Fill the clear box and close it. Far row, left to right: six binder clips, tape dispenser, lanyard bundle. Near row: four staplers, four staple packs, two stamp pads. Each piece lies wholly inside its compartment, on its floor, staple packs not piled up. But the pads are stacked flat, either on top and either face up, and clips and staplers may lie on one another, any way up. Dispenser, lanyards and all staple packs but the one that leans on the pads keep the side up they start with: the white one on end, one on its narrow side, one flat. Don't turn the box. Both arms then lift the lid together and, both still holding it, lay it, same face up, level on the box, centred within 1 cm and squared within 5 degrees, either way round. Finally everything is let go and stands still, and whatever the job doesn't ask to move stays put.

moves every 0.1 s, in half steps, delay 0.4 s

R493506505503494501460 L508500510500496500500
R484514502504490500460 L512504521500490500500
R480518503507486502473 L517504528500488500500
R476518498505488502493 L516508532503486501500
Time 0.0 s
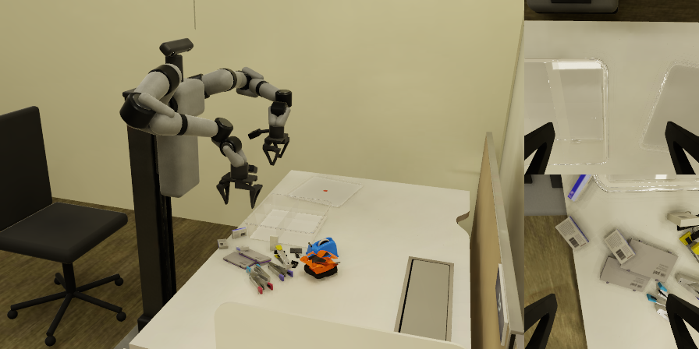C520 R481673648499600498593500464089e412585616 L513664735499600502533498594089e480598812

R484512497503490501500e492476507 L513508525503488501500
R483514495502492499500e493474509 L513508525503488501500e494470500
R491510493503490497500 L516508526501486502500e494466500
R491508499506488498500 L522502530502486499500
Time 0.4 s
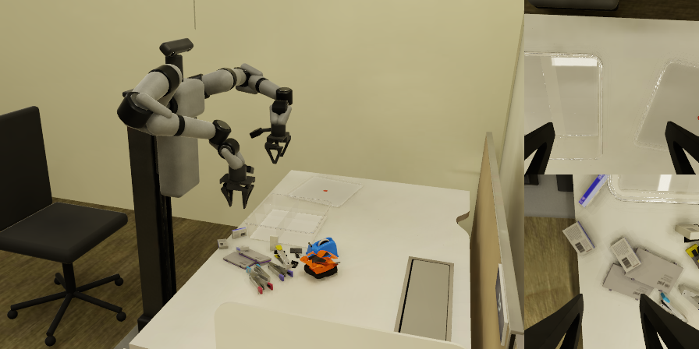C520 R479675650498600503596503472047e411584616 L515663739500600501529499596089e479595812

R480514497504488500500 L526498529501486497500
R480516492503490501500 L519504529502486499500
R479518495504490500500 L519506529502486499500
R482518496504488499500e494484507 L519506529500486500500
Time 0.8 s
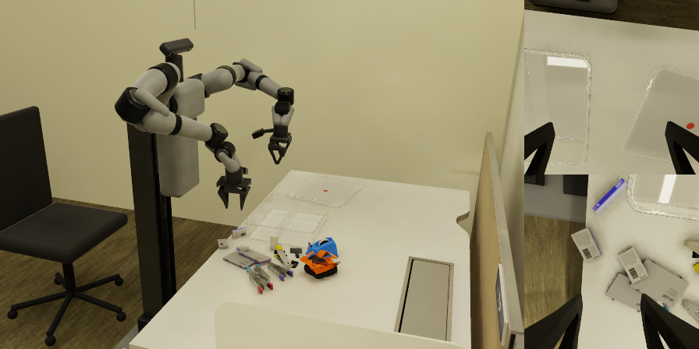C520 R476677653498600508598503480047e409582617 L518664743499600501522499598089e477590813

R479520495504488499500e495484508 L520506531500486500500
R487514494504490499500 L521506533502484499500
R496508500505488496500 L519506529502486499500
R490516495504488499500 L519506529502486499500
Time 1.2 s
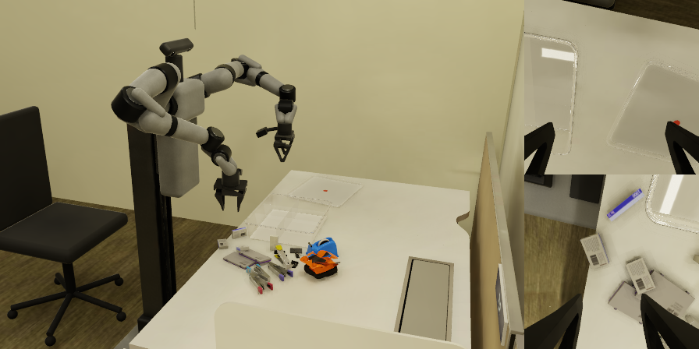C520 R473680654497599511599504488047e407581617 L521664746499600501516499599089e476586813

R485522495504488499500 L517508530500486500500
R483524494504488499500 L517506530501486502500
R483524495506488498500 L518508532501486502500
R485524493504490499500 L517508528501486502500
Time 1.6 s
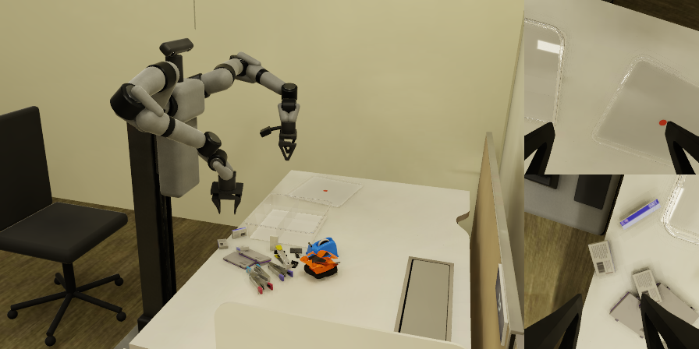C520 R470683656497599516600503497047e406580618 L525664751500600501507499600089e475583813

R486524492504490499500 L515506529500486500500
R489524493504490499500 L517506528500484500500
R491526493504490499500 L517506530501484502500
R493526492504490499500 L517508530501486502500
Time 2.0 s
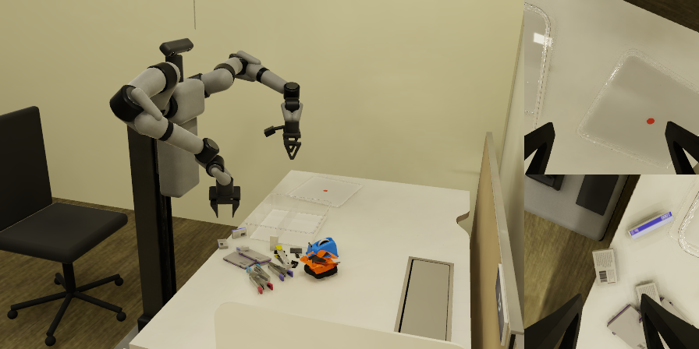C520 R468687657497598520600501507047e406581618 L530665757500600501499499600089e474582813

R496524495504490499500e515506499 L515508529501486502500
R496520495502494499500e513504500 L514506527500486500500
R500514494 L517506528500486500500
R502512495 L516508531501486502500
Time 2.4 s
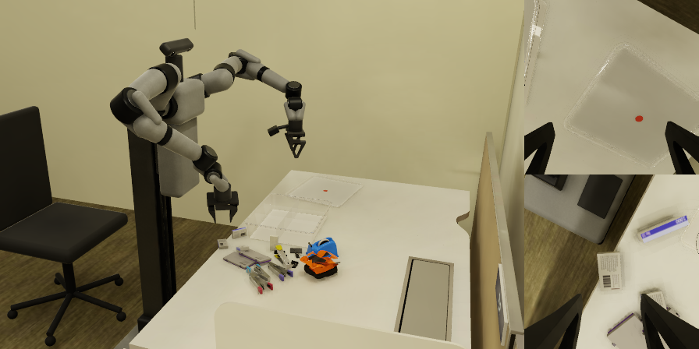C520 R466692656496597524599500513047e407583618 L533665762500600500490500600089e474581813

R498516494 L516508531501486502500
R498518494 L515506529500486500500
R499512492 L516506526500486500500
R498506490 L516506526500486500500
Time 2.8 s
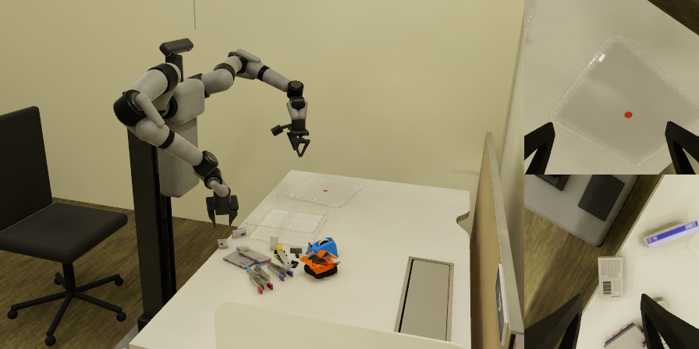C520 R466695656496597525599500516047e409584617 L536665766501600500483500599089e474580813

R498502490 L514506527501488502500
R498502490 L513506523501490502500
R500502489 L510506522500490500500
R500502489 L504508518501492502500
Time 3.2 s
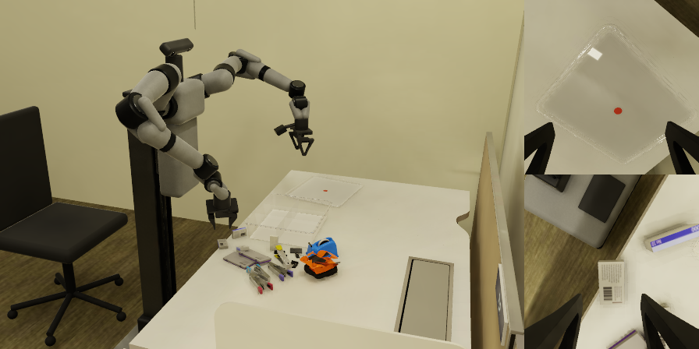C520 R466697657496597525599500516047e410586617 L540666770501600500476500597089e474581813

R499500492 L504508518501492502500
L503506514501494502500
L504506511501494502500
L505506513501494502500
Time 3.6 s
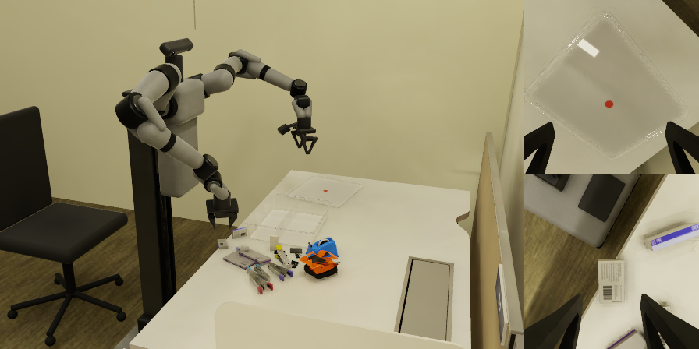C520 R466697656496597525599500516047e410586617 L543666774501600500470500595089e474581813

L504506516501492502500
L503506514501494502500
L503506514501494502500
L503506514503494501500
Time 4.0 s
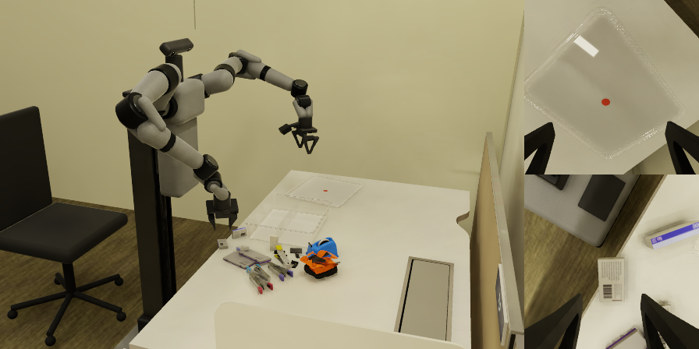C520 R466697656496597525599500516047e410586617 L544666776501600500467501594089e474581813

L502506512501494502500
L503506514501494502500
L504506516503494501500
L502506512503494501500
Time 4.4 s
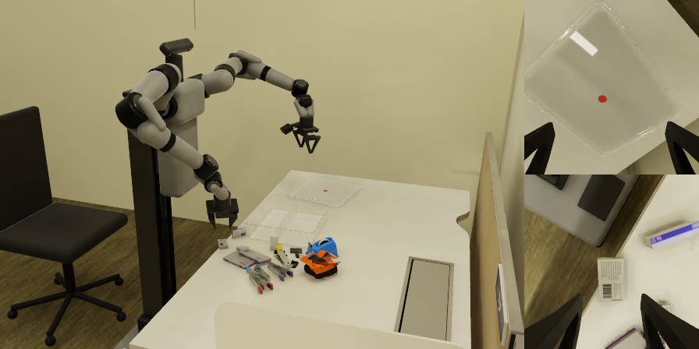C520 R466697656496597525599500516047e410586617 L545666778501600500465501594089e474582813

L502506512501494502500
L506506515501494502500
L504506516501494502500
L500506511
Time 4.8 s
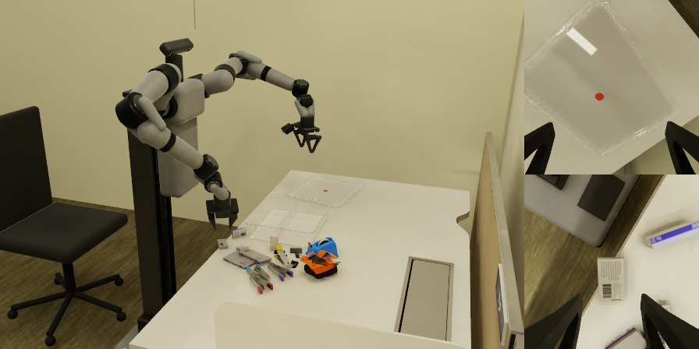C520 R466697656496597525599500516047e410586617 L546666779501600500462501593089e475582813

L496506506
L496506506
L495506504
L495506504
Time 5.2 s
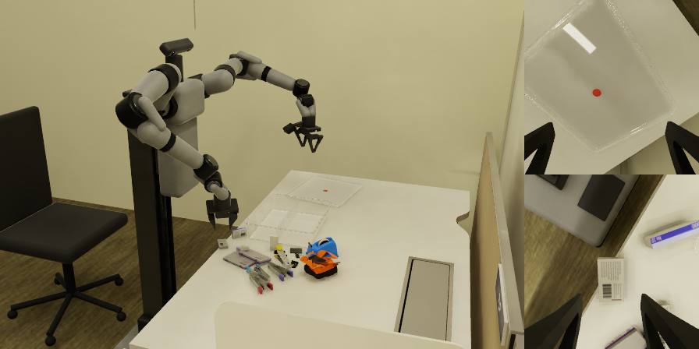C520 R466697656496597525599500516047e410586617 L548666781502600500460501591089e475583813

L498504505
L498504505
L499502503
hold
hold
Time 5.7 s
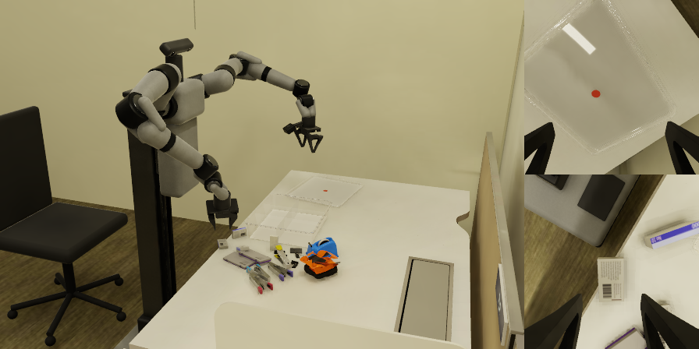C520 R466697656496597525599500516047e410586617 L548666781501600500459501591089e475583813

hold
R500516500
R499530498500498500500
R497546499500496500500
R501548508502494499500
R503544508
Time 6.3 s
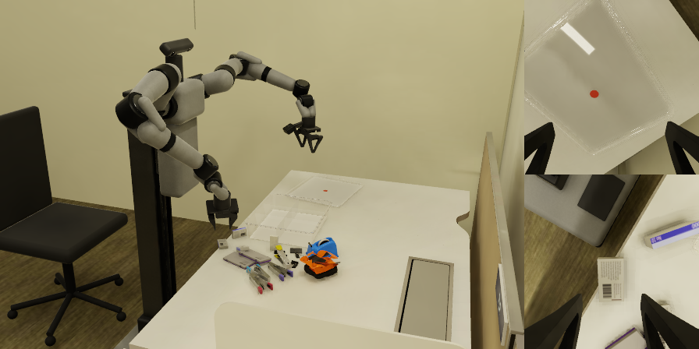C520 R466697656496597524599500516047e410586617 L547667781501600500459500591089e475583813

R501538508
R503526508
R502520506
R504512505
